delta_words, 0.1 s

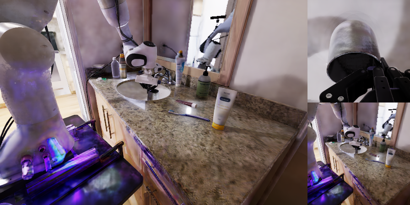R -32 364 897, -3 94 33, -98 -10 20, 6. Camera 325, 1 45 89, 100 -2 0

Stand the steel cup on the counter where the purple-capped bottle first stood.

R left 31 up 87 near 50 tipaway 1 tipright 1 close 6
